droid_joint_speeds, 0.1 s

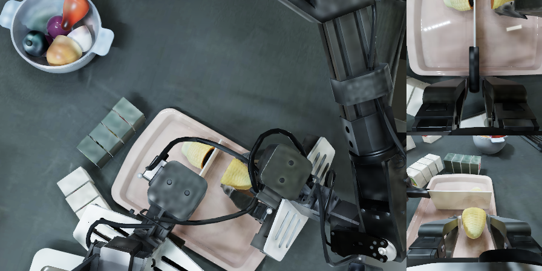R joints 35 45 -17 -32 105 146, -130 -92 32, 78 -22 -58, -27 -96 0, 35. L joints -4 18 16 -10 36 19, -59 7 50, -14 -35 -93, -95 30 3, 12. Camera -107 23 717, 4 -22 -97, -97 -24 1

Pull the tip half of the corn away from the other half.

[0.03, 0.08, -0.11, 0.02, 0.04, 0.01, 1.00, -0.04, 0.00, 0.00, 0.00, -0.02, -0.03, 1.00]
